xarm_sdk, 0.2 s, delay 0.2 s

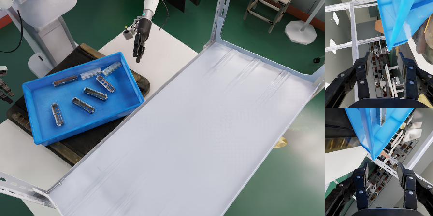R 92 -435 177, 93 11 -35, 24 52 82, 47. L 358 137 157, 50 -86 -11, 11 20 -97, 46. Camera 1007 -420 1207, -30 36 -89, 75 66 1
right.set_servo_cartesian([92.5, -435.1, 176.8, 112.9, 27.4, 107.7])
right.set_gripper_position(413)
left.set_servo_cartesian([358.0, 136.5, 157.0, -96.7, 11.3, -150.9])
left.set_gripper_position(412)

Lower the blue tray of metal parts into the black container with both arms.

finish()
